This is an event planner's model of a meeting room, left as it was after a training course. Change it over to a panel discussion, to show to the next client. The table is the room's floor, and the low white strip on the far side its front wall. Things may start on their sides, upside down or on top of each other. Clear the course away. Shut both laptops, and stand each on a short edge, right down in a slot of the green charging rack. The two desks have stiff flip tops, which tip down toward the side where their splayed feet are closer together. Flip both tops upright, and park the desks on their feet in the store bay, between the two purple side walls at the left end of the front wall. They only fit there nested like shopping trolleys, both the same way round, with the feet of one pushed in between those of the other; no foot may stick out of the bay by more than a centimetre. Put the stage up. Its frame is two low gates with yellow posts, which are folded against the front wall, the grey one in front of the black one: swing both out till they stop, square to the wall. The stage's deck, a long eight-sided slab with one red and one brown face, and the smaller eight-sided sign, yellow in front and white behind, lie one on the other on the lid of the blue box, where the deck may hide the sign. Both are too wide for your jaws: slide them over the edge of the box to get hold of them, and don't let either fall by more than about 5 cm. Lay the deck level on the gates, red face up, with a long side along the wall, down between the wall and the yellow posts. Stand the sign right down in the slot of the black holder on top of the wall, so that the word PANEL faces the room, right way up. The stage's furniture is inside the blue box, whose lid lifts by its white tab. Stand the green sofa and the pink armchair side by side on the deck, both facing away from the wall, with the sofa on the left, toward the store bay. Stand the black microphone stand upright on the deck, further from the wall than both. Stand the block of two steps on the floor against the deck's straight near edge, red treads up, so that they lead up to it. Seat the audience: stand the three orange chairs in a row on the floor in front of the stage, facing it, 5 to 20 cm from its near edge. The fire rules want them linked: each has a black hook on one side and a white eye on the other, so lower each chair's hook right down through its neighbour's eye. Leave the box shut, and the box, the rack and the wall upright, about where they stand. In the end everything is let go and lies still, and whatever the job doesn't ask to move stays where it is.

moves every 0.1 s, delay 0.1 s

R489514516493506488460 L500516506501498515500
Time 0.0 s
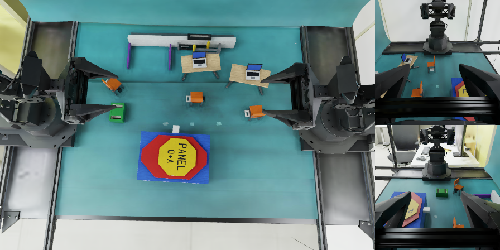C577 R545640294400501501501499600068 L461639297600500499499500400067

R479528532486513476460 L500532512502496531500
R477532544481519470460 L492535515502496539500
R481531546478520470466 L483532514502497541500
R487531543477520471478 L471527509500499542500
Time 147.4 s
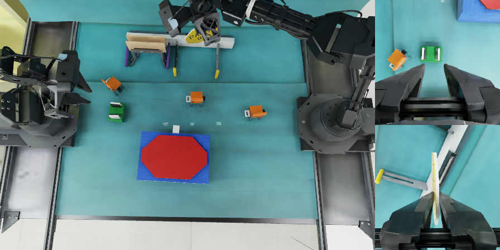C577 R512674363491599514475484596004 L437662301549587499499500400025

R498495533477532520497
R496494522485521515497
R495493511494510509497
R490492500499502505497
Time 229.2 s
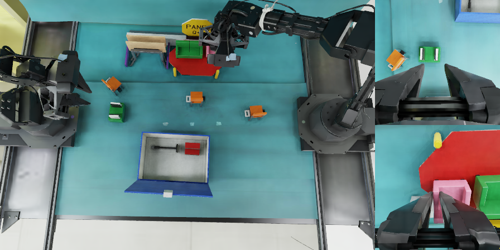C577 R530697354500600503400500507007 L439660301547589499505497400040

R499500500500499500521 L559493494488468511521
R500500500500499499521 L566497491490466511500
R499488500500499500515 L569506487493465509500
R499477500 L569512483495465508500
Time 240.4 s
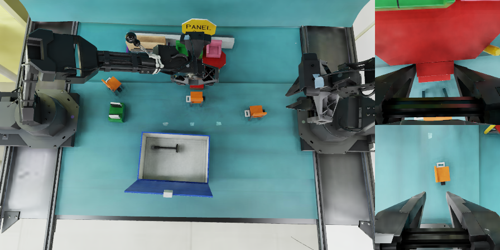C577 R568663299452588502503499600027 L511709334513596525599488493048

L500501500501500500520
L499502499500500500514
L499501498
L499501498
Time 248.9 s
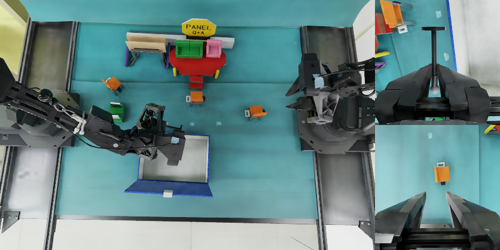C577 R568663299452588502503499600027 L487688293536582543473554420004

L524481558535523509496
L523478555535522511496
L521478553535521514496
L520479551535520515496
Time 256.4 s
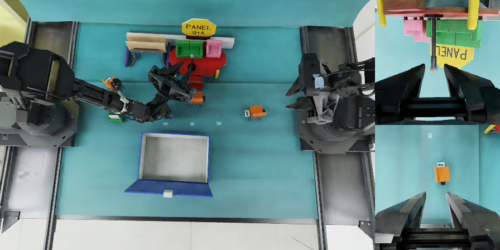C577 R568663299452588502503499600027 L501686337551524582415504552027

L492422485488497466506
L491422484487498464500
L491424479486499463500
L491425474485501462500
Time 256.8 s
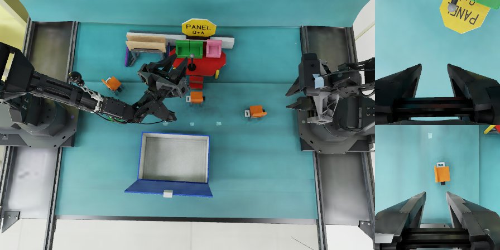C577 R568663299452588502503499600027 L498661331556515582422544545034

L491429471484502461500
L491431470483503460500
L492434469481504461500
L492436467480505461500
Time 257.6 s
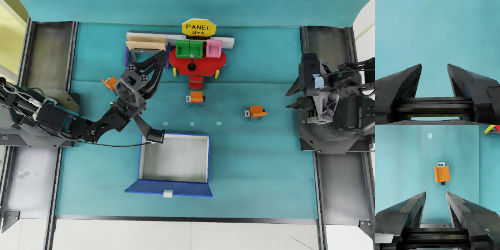C577 R568663299452588502503499600027 L490619308567495574500600508034

L493461459472511468500
L494466458471512469500
L496475454470514473500
L498481450469515476500
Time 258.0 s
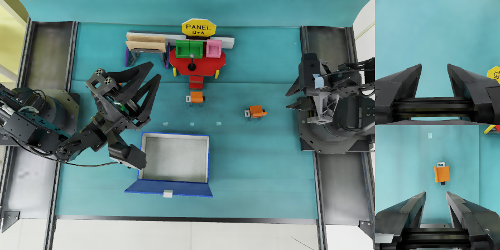C577 R568663299452588502503499600027 L487610293575493566533590471034

L500494444467517481500
L502502439465519484500
L505518435466520492500
L507530432468520498500
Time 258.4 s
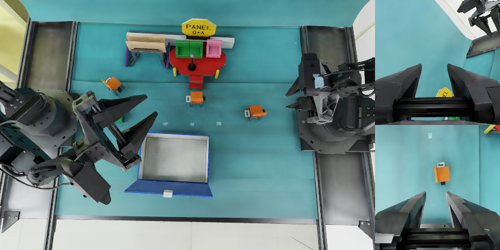C577 R568663299452588502503499600027 L487611274587503550538561431034

L505542435472519505500
L503548437476518509500
L499554443479517512500
L496560448481516515500
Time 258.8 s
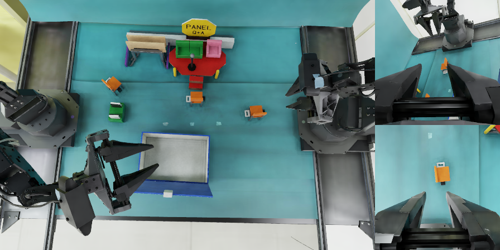C577 R568663299452588502503499600027 L487628253594523527517537409034

L492564453483515517500
L488567456484514519500
L491544472490509512500
L496520485495505505500
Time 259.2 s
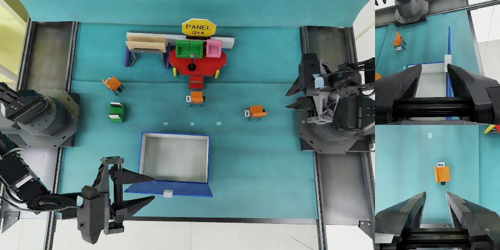C577 R568663299452588502503499600027 L483649240589545506497520402034

L500505493
L500502495
L501501496
L501502496
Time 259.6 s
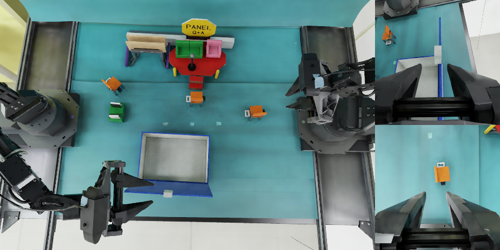C577 R568663299452588502503499600027 L483650239589546505496519402034

L501501497
L501500498
L501498499
hold
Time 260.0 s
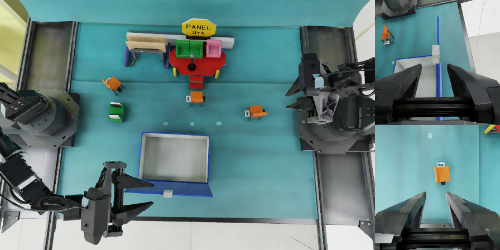C577 R568663299452588502503499600027 L483650238589546504495519402034

hold
hold
hold
hold
L500499498
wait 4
L507503500
L514507501
L520509502
L523511505499499500500
L521508504
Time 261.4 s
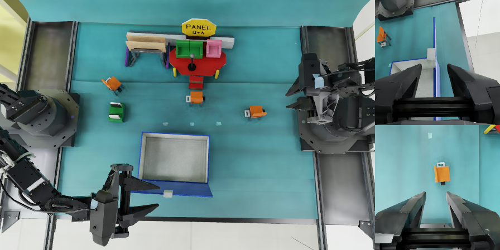C577 R568663299452588502503499600027 L488654237589546503494519402034

L519507504
L512503503500500499484
L507501503500500499484
L503499502499500500491
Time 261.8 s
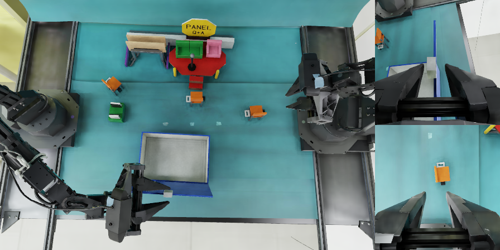C577 R568663299452588502503499600027 L492656238589546503493518402020

L502499502
L502499503
L502498503
L503497518491496500500
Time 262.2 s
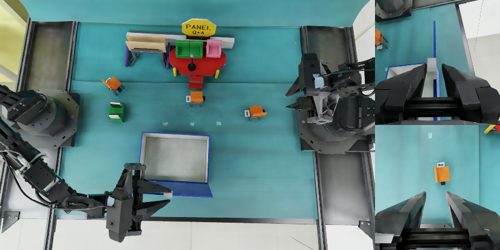C577 R568663299452588502503499600027 L492656238589546502493518402020

L502497531482494501500
L502499543477492501500
L501502546476492502500
L499508545477493503500
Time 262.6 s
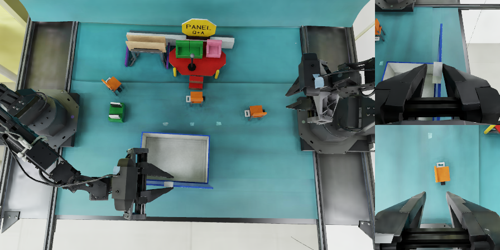C577 R568663299452588502503499600027 L495655249588547498502492400020

L498511543477494503500
L498517542477494504506
L498519540476494505506
L498524538477494506505
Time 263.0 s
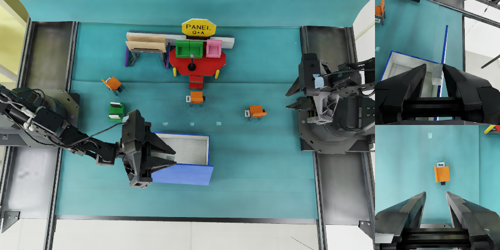C577 R568663299452588502503499600027 L496659264587548491511463408024

L498527536477494506500
L497529529479496506500
L496529523482498506500
L496530519484498506500
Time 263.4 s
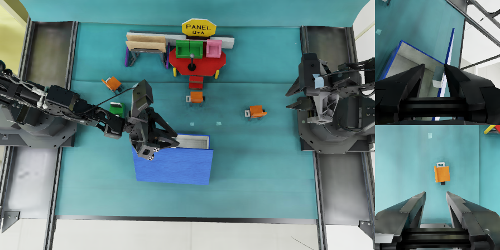C577 R568663299452588502503499600027 L496666275585551483520440423026

L497530517484498506500
L497534517480496507500
L497540518478496509500
L496545516476497510505
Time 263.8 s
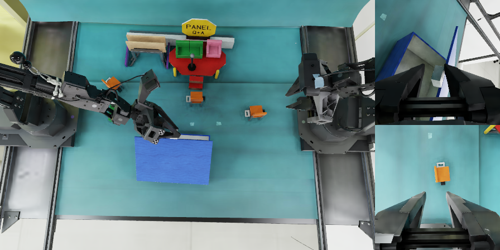C577 R568663299452588502503499600027 L497675281582552474527426438026

L496546513475498510505
L495544508477499509505
L495541504478499508500
L494538500479500508500
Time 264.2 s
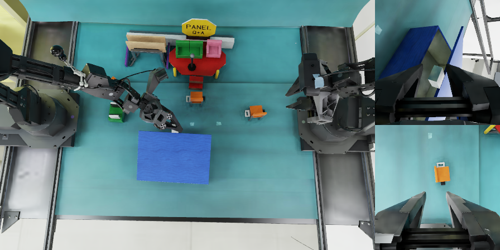C577 R568663299452588502503499600027 L497690286577551462536415461032

L494536498480500508500
L495523498487500505500
L498509499494500501500
hold
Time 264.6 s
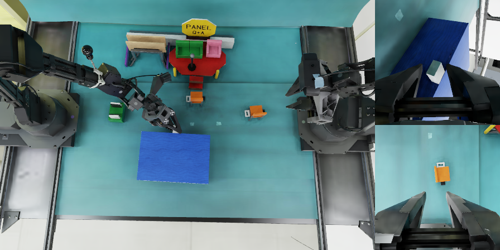C577 R568663299452588502503499600027 L496699286574549453543413476032

L499500498
hold
L499499498
hold
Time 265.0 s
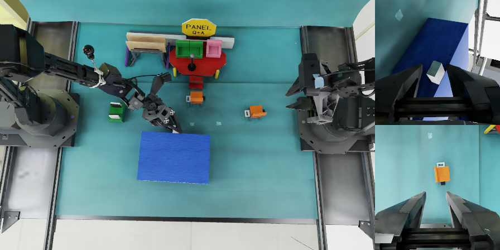C577 R568663299452588502503499600027 L496698286574548453542413476032

L498501498
L498501499
L498501500
L498501499
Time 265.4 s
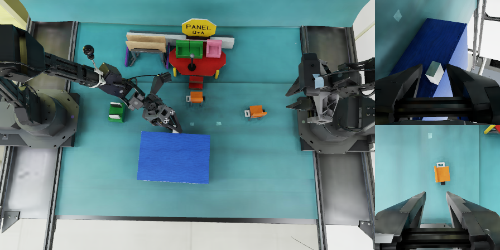C577 R568663299452588502503499600027 L496698286574548453542412476032

L498502499
hold
L499502499
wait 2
L500500500500500501513
L499501500500500501513
L499501500500500501507
hold
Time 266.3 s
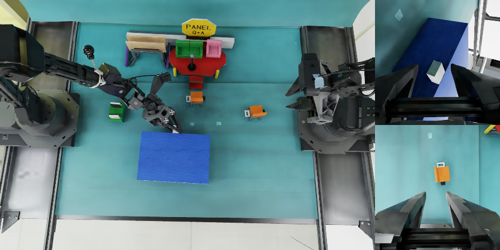C577 R568663299452588502503499600027 L496698286574548453542412476044

hold
hold
L491492506
L480486513
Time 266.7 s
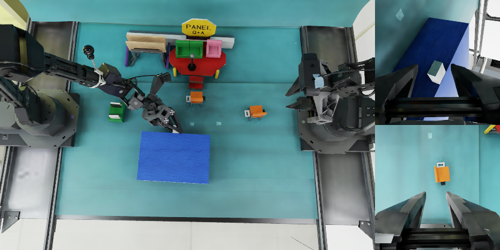C577 R568663299452588502503499600027 L495699285573549453543413476044

L484481520509501493500
L494481526517501487500
L505487524526503484491
L512490524531503483491
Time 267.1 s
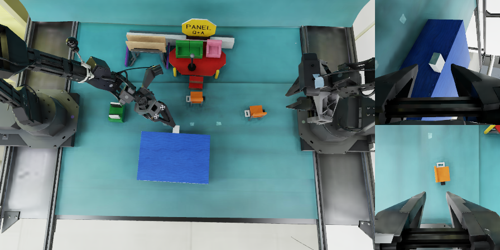C577 R568663299452588502503499600027 L491694291576549457534414463043

L515492525534503484494
L515492524535503485500
L514492522536504487500
L514491522536504489500
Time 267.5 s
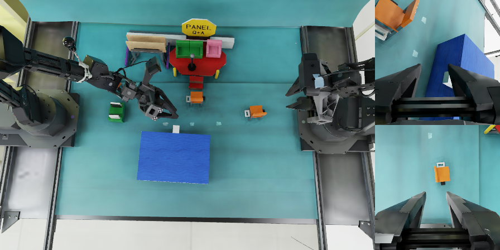C577 R568663299452588502503499600027 L495694300583549474516433427036

L513491522536504492500
L511492522536505494500
L510492520536506496500
L509493519536507498500
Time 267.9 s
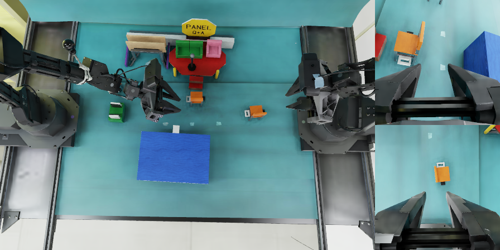C577 R568663299452588502503499600027 L497694308585551492503480402036

L508492513522504498500
L507490506508501498500
L507489503502499497500
L507490502501499497500
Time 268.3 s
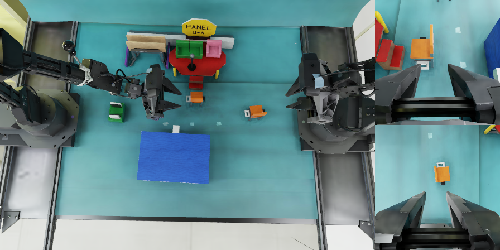C577 R568663299452588502503499600027 L497695310585553498499498400036

L506490501501500497500
L507489501501500497500
L504493501
L503495501
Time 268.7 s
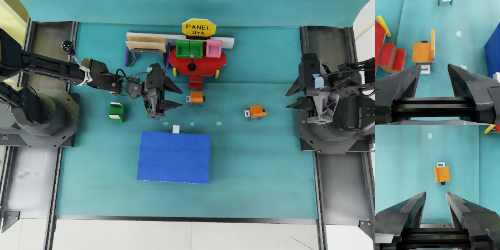C577 R568663299452588502503499600027 L499693311586552499499499400036

L502498500
L501498499
hold
hold
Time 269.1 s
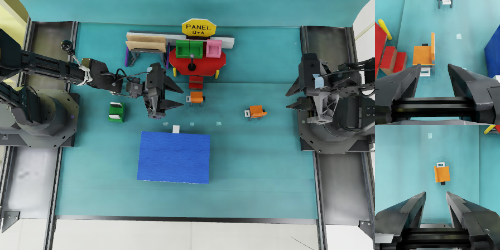C577 R568663299452588502503499600027 L499692311586551499499499400036

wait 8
L508504501
L514507502
L516511502500500500500
L515511501
L513509501
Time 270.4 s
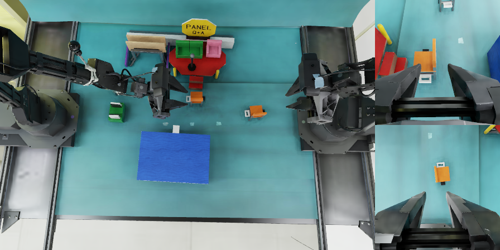C577 R568663299452588502503499600027 L504693311586550499499500400036

L509507500
L507506501
L507507500
L508508500
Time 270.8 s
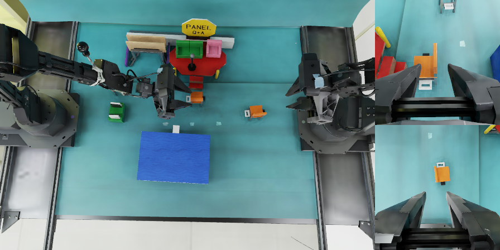C577 R568663299452588502503499600027 L506695312586550499500499400036

L508508499
L506506500
L502504499
L500502499
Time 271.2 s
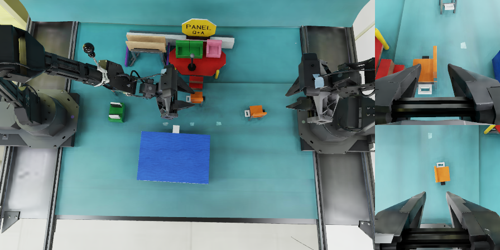C577 R568663299452588502503499600027 L508696312586550499500499400036

L500503499
L500503500
L499504500
L500502500
L500502500
L499503500
L499502500
hold
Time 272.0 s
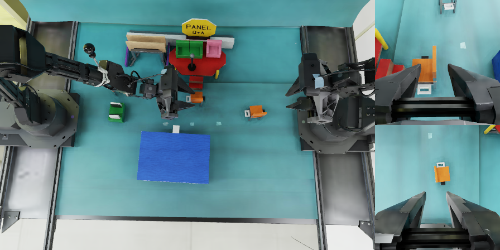C577 R568663299452588502503499600027 L508696311586550499499499400036

L499501500500500500464
L500501500500500500464
L500501500500500500479
hold
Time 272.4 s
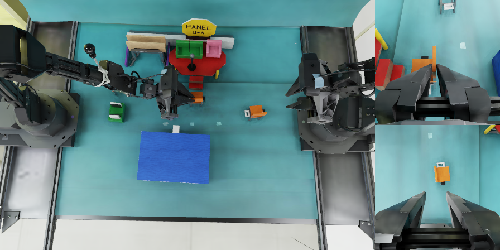C577 R568663299452588502503499600027 L508696311586550499499499400004

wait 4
L500486501500500499496
L502471501
L513472494
L525477489500501498496
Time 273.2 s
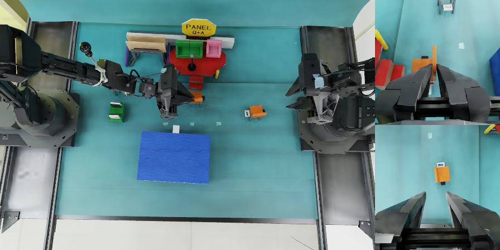C577 R568663299452588502503499600027 L509693311586551499500499400004

L521486488
L519496488500502499496
L518501490
L517502490
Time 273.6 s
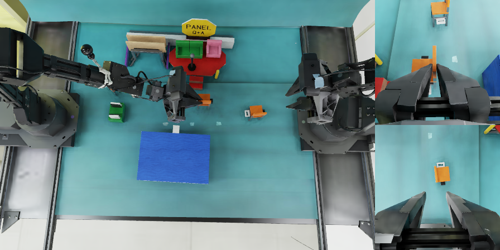C577 R568663299452588502503499600027 L516691307586551497498499400004

L516500491500501499496
L513499492
L511498495
L511496495
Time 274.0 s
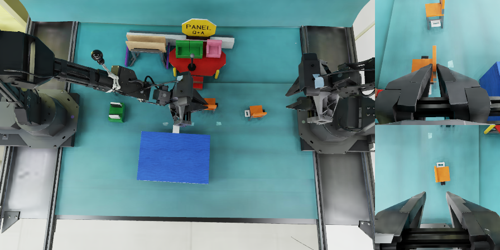C577 R568663299452588502503499600027 L519693304586551497497499400005

L510497494499501499496
L510496495
L508496496
L505494497
